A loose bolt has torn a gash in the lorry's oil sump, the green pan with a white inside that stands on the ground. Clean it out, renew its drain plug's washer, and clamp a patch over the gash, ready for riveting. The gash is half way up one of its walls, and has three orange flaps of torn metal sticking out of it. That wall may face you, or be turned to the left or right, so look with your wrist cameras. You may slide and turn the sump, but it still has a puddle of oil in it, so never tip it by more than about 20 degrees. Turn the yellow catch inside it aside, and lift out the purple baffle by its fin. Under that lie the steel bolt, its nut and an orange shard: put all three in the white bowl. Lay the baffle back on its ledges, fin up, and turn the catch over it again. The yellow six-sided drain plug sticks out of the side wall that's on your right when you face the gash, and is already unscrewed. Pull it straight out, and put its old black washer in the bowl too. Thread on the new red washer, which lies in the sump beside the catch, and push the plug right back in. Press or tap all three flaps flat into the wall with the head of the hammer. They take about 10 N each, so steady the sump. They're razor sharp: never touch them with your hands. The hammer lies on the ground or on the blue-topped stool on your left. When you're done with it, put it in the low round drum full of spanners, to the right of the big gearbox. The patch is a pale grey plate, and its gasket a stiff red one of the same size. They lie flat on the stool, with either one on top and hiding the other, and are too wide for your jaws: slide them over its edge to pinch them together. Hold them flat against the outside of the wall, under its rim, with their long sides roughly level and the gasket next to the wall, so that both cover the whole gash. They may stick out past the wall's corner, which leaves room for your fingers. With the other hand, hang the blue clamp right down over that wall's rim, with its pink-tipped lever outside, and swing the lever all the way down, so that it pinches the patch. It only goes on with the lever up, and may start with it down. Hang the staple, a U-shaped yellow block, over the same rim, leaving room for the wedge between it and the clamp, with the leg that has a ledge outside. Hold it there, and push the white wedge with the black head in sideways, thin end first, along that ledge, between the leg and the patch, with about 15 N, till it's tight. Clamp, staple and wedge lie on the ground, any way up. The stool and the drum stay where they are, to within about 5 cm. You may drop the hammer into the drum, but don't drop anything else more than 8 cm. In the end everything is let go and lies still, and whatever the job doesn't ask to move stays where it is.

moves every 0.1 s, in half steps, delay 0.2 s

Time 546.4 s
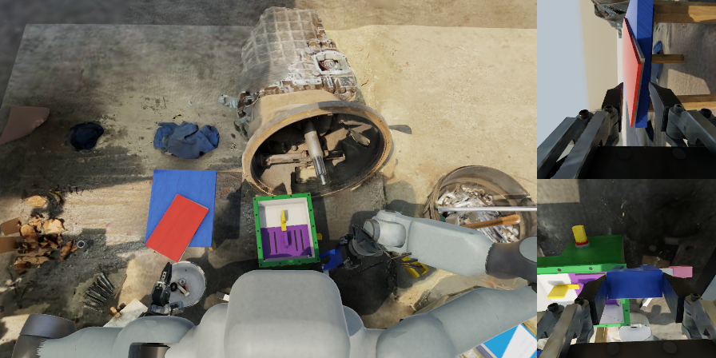C568 R547833317470595495511498401052e632707283 L414840315517509598501600491027e369750250

L492506503509502500500
L489506504508500502500
L489506504508500502500
L492506503507500499500
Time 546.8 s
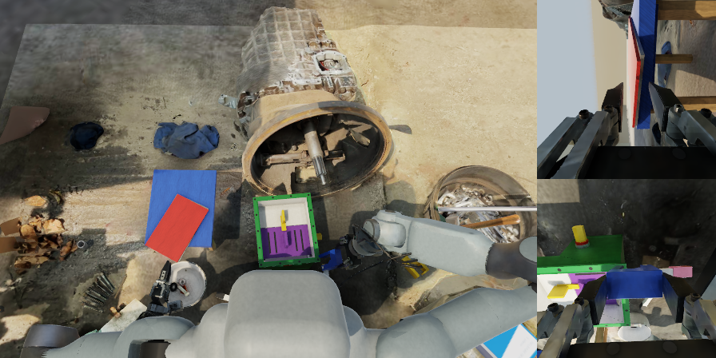C568 R547833317470595495511498401052e632707283 L413840316518503598500600497027e371753246

L492506498
L497506496
L500504496
L502504496
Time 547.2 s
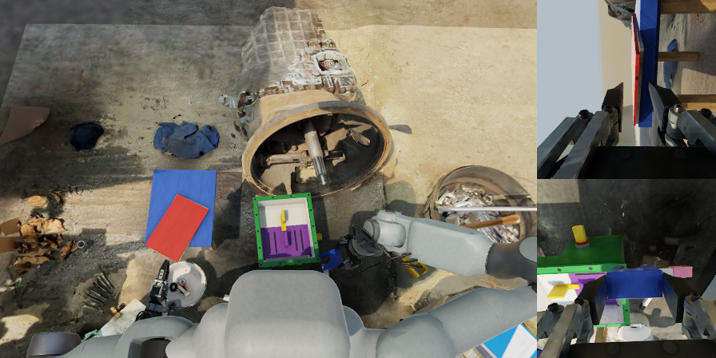C568 R547833317470595495511498401052e632707283 L412841317518499598500600501027e372755243

L502504496
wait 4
L500500509
L501500516
L503496521
L504496520e501500479
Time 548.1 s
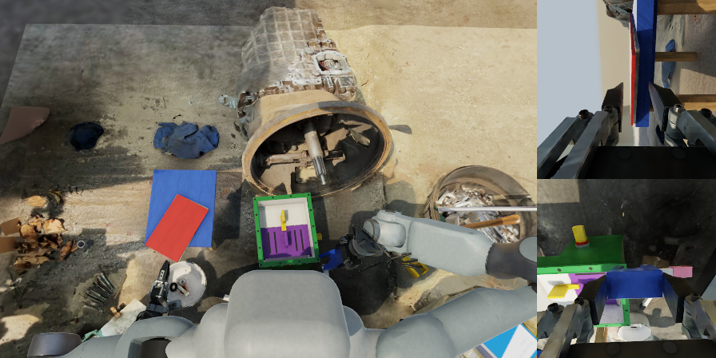C568 R547833317470595495511498401052e632707283 L412842318518500598501600500027e372755242

L505496518e502500472
L498498513
L500498513
L503498512
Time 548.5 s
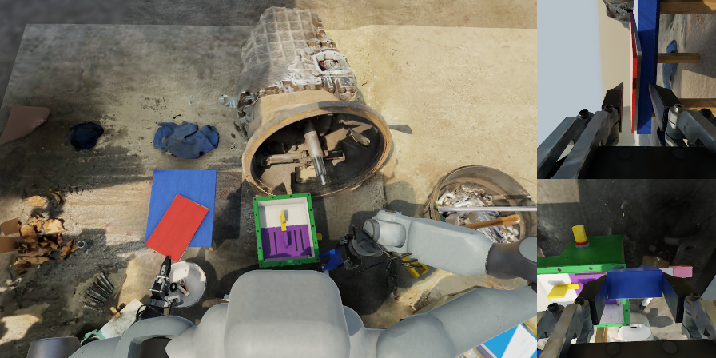C568 R547833317470595495511498401052e632707283 L413841321518500598500600500027e373756240

L503496512e504502482
L505496513e505504476
L497498510
L499498511
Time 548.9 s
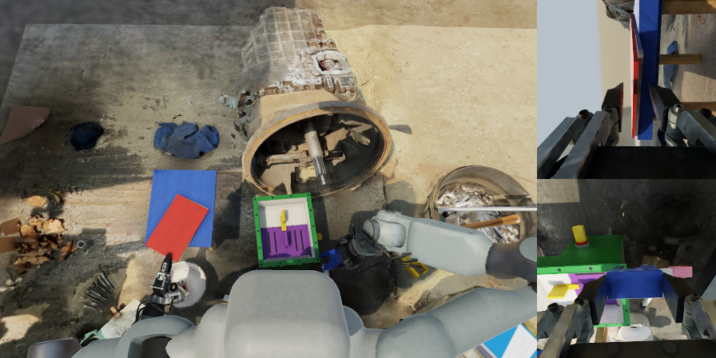C568 R547833317470595495511498401052e632707283 L413841323518500598500600500027e373756238

L504500511
L505498513
L502496514e504504482
L502496514e506504478
